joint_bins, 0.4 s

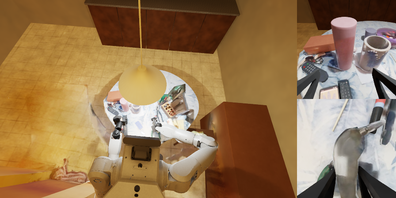R joints -44 -48 90 110 -101 -38 -52, 404 -100 54, 22 11 -97, 48 -88 1, 37. L joints -30 3 3 -125 4 26 1, 455 246 211, 94 -1 -34, -1 -100 0, 89. Camera 59 -26 1480, 43 2 -90, 8 -100 2

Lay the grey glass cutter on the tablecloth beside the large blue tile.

125 150 133 121 112 140 107 68 128 128 128 128 128 128 128 253
